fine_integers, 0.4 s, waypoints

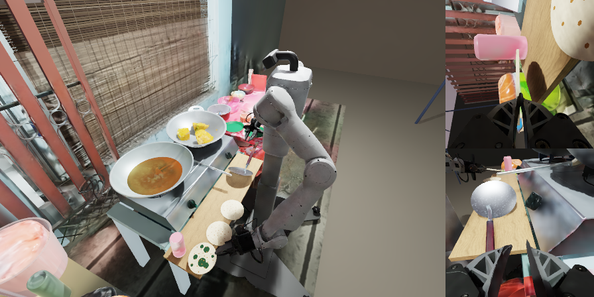R 195 -172 287, 10 90 -42, 99 -14 -6, 24. L 65 578 257, 77 59 -24, -19 -15 -97, 4. Camera -119 907 1103, 33 -71 -62, -91 -42 0
19455,-17242,28688,-16623,-13846,-9948,2415,6509,57816,25726,-16728,8257,-6425,351

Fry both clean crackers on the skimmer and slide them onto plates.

14443,-16476,27416,-14936,-15611,-8823,2364,6512,57810,25723,-16722,8256,-6428,0
